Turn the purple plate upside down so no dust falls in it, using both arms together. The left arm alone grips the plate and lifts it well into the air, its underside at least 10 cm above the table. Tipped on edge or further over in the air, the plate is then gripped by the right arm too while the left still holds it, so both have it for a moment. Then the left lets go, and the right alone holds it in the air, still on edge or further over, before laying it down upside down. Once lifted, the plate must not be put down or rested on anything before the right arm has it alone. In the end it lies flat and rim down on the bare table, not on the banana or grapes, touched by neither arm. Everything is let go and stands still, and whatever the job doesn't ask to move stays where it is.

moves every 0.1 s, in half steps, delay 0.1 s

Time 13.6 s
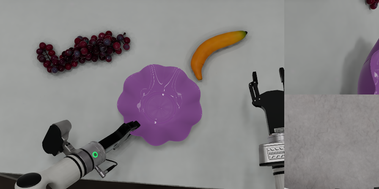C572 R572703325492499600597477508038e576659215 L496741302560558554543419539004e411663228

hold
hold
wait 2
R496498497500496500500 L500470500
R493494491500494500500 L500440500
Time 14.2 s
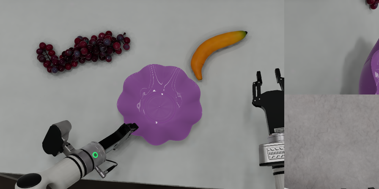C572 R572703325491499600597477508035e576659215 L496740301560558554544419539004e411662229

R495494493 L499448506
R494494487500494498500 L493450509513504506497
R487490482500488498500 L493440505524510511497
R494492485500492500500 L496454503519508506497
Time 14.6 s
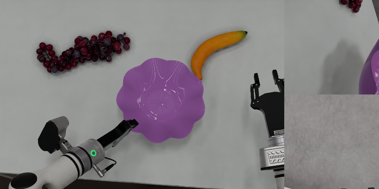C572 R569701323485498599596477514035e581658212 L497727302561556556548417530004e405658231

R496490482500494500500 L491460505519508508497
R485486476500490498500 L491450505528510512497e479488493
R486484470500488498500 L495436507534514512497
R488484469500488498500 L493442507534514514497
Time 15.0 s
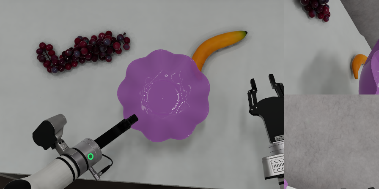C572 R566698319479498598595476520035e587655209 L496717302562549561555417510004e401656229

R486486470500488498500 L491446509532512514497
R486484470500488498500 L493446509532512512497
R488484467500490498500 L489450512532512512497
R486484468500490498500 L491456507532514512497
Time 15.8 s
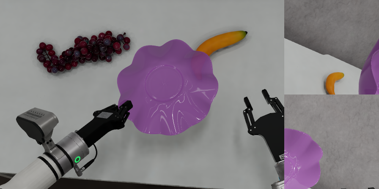C572 R560692307464499593590474535035e597649201 L494698306568531567566434464004e397656219

R482482470500488500500 L493474505530512512497
R484482470500488498500 L495474505525510507497
R484482470500488498500 L495476507530512510497e543530462
R482484470500488498500 L497480506530514510497e546530470
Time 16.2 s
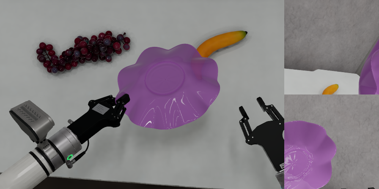C572 R555688301455499590587474543035e602645199 L492690308573520566566454441004e403661210

R480482472500488498500 L499482504530514510497
R480480472500488500500 L499482504529514508497
R481484476500488500500 L499484506527514508497
R479486479500486498500 L501484506527514508497
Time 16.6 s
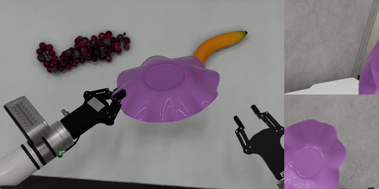C572 R551686296449500586583474549035e605641198 L491687309577514562563473427004e409665208

R478484483502486498500 L499482508530514510497
R478482487502486498500 L499484508530514510497
R477486491500486500500 L499486506532514510497
R479488495500488500500 L501488506529514508497
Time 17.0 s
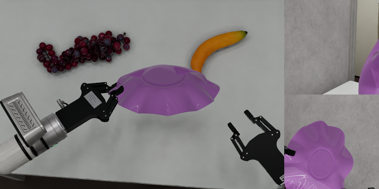C572 R546683292440500580577473558035e607638200 L490683310583506555555501417004e412666213

R488492498502492498500 L503494504515508504497
R490496501502492498500 L503494504512506502497
R486496504500490500500 L499494504519508506497
R487496506500492498500 L499494506519510506497
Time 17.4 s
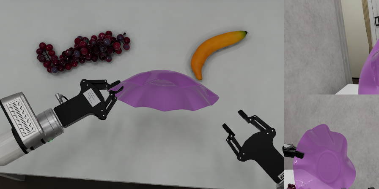C572 R544682292435500576573473562035e607636203 L490682311586503551550515415004e413666218

R487498506502492498500 L501494504521510507497
R489500508500492498500 L499496504521510507497
R493500507 L498498502510506503497
R496500503 L499498504
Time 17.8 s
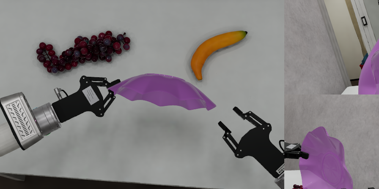C572 R542681294432501573570472565035e607636206 L490682311589501545543528414004e413665223

L498498502
L498498502
L498498502
L498498502
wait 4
R484500516
R471500528498500502500
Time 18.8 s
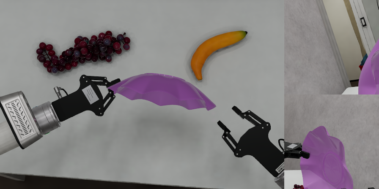C572 R541682294432502573570472566035e606636207 L490681311589501545543528414004e413665223

R475498524
R479498521
R483500522
R483498522
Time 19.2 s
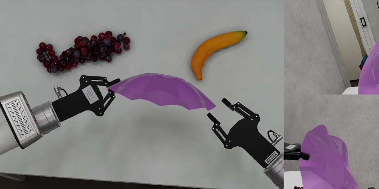C572 R536682298432501573570473566035e605637210 L490681311589501545543528414004e413665223

R484500516
R488498514
R493498509
R495498511
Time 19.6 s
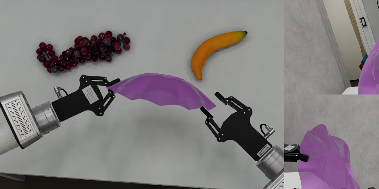C572 R533682301431501573570473566035e603638212 L490681311589501545543528414004e413665223

R494500513
R492498513
R491498511
R495498507
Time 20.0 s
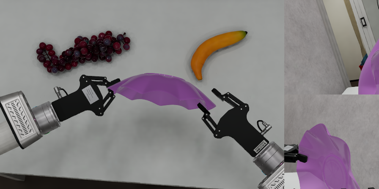C572 R532682303432501573570473566035e602639213 L490681311589501545543528414004e413665223

hold
hold
hold
R502500502498502500466
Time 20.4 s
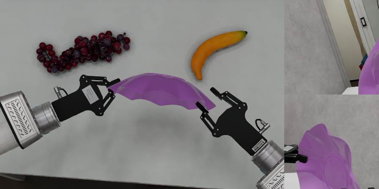C572 R531682304432501573570473566035e602639214 L490681311589501545543528414004e413665223

R502500502498500500466
R500498500500500500478
hold
hold
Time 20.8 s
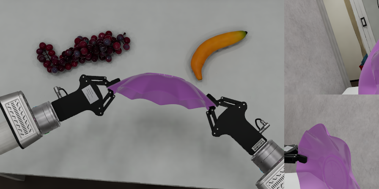C572 R531682304432501573570473566004e602639214 L490681312589501545543528414004e413665223

hold
hold
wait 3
L500500500500500500527
L500500500500500500527
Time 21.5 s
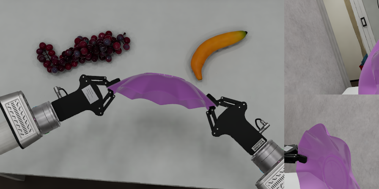C572 R531682304432501573570473566004e602639214 L490681312589501545543528414006e413665223

L500500500500500500521
R496498497 L500500500500500500505
R497498496
R498498498
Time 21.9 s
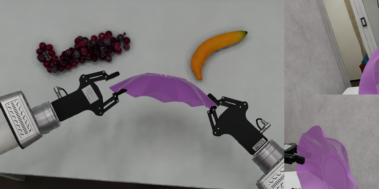C572 R532682304432502574571473566004e602639213 L490681312589501545543528414029e413665223

hold
L472500488
L446500473
L457502482
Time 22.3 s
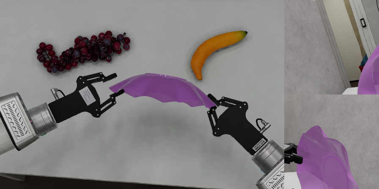C572 R532682304432502573570473566004e602639213 L487681310589500545543528414029e412665222

L459494479
L452484474
L442484475
L453488478
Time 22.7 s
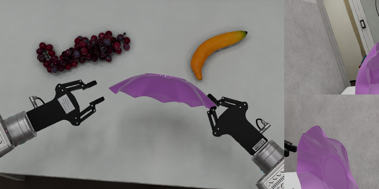C572 R532682304432502573570473566004e602639213 L476679305589500545543528414029e406663217

L474494487
L470474486
L459450481
L466464488
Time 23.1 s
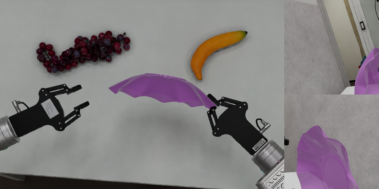C572 R532682304432502573570473566004e602639213 L469673302589500545544527414029e403661214

L489492493
hold
hold
hold
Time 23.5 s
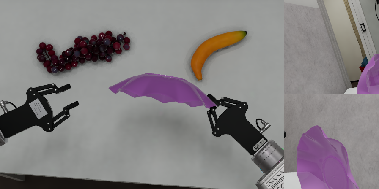C572 R532682304432502573570473566004e602639213 L468672301589500545543528414029e400659213

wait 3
R492500501505500493497
R484500502512498484497
R474502503517498478497
R469504506521498473497
R464506505521498473497
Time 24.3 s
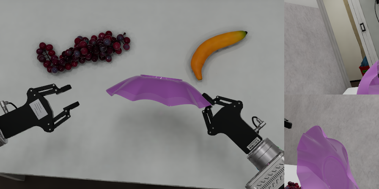C572 R528683305432504573564454562004e601640213 L468672301589500545543528414029e400659212

R466510505521500473497
R466514505521500473497
R464516503518500471497
R464518503520498471497
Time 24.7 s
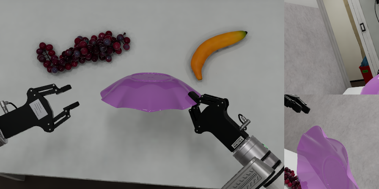C572 R521685307433507574551432553004e599643213 L468672301589500545543528414029e400659212

R464520503521498473497
R469528506521500473497
R473532506520500471497
R474536503520500471497
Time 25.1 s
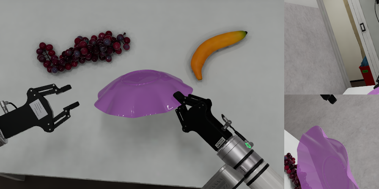C572 R515689307433509574536417542004e595648212 L468672301589500545543528414029e400659212

R474536505520500471497
R476540505520500471497
R478542503521500473497
R484546502519500473497
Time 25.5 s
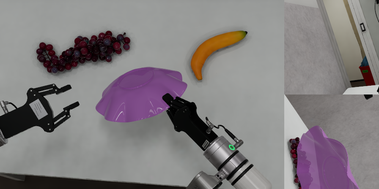C572 R511697308435512575515405528004e589653212 L468672301589500545543528414029e400659212

R488540502517500478497
R492528501512500484497
R494524501507500491497
R498520502
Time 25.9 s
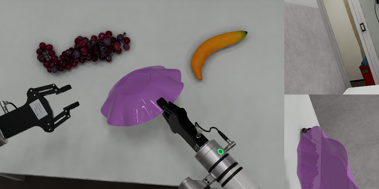C572 R509704308436513576501402518004e583657212 L468672301589500545543528414029e400659212

R498518502501500496497
R496514501
R496514501502500498497
R498516500504500497497
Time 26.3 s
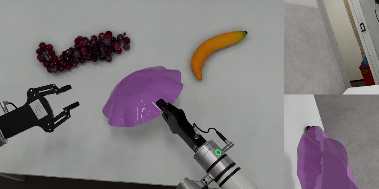C572 R509708309437514576499401516004e579658213 L468672301589500545543528414029e400659212

R496514499
R496510499
R496504499
R498500500
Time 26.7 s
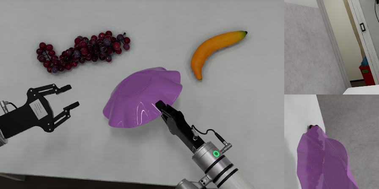C572 R508710309437513576498401515004e577659214 L468672301589500545543528414029e400659212

hold
hold
R512520486503498490509
R525540472506496481500
R536558465498498482500
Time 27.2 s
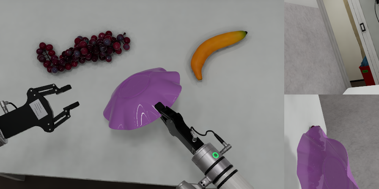C572 R508711307436514576494401513004e577659213 L468672301589500545543528414029e400659212

R540568464490500485500
R531554474488502489509
R529560476486502488509
R531568474484502486509
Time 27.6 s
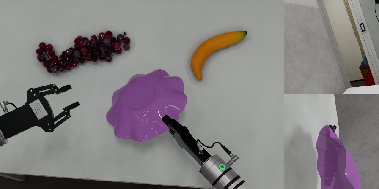C572 R513720301437521575487402516010e579659211 L468672301589500545543528414029e400659212

R527560476486500488500
R526558480486500488509
R524556485486502486509
R522554485488502485500
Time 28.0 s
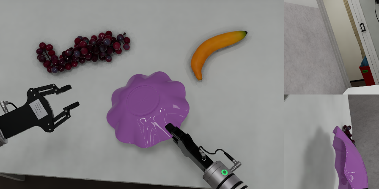C572 R516729298438530573481405524018e579659210 L468672301589500545543528414029e400659212

R516542486490500489509
R515538488488500489500
R513534492491500491509
R509524495493500493500
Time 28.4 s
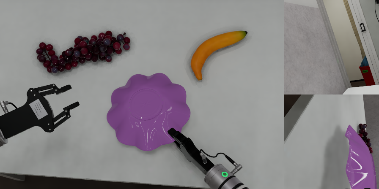C572 R518736296440539570475408530023e580659210 L468672301589500545543528414029e400659212

R509524493493500493509
R507520493493500495500
R505518495495500495500
R504512497
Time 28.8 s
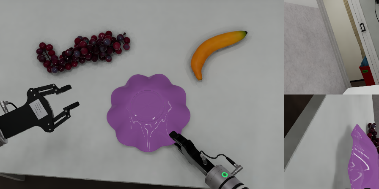C572 R520740295442544569472410534022e580659211 L468672301589500545543528414029e400659212

R502508498
hold
hold
hold
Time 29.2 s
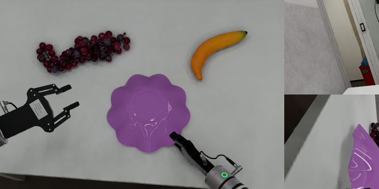C572 R520741295442545569471410534022e581658211 L468672301589500545543528414029e400659212

R507500493493500495514
R514500484489500491514
R527492474488502489510
R536490469488502489500
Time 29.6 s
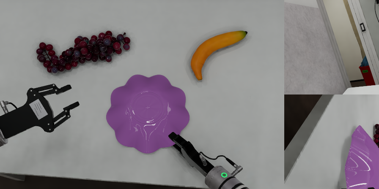C572 R521740292444551566467414539036e586656208 L468672301589500545543528414029e400659212

R541466460493502495500
R546448455
R545424458
R542406464
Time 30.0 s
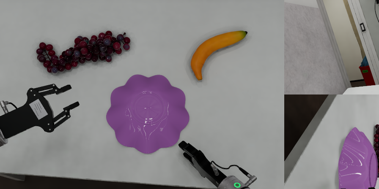C572 R528730284446554564465416541036e596650200 L468672301589500545543528414029e400659212

R526438480
R515484490
R508504497
hold
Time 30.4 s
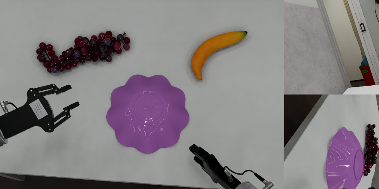C572 R531722282446554565465416541036e602644195 L468672301589500545543528414029e400659212

hold
hold
hold
hold
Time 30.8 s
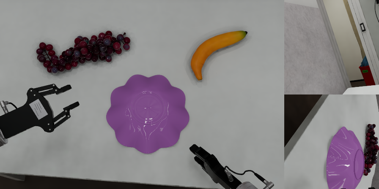C572 R531722282446554565465416541036e602644195 L468672301589500545543528414029e400659212

hold
hold
hold
hold
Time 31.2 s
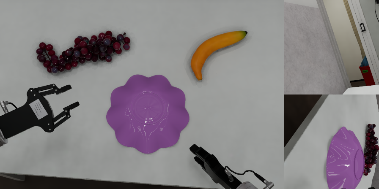C572 R531722282446554565465416541036e602644195 L468672301589500545543528414029e400659212

hold
hold
hold
hold
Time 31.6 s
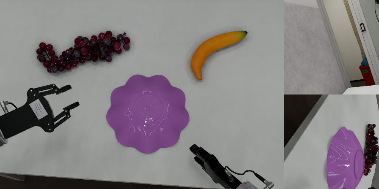C572 R531722282446554565465416541036e602644195 L468672301589500545543528414029e400659212

done
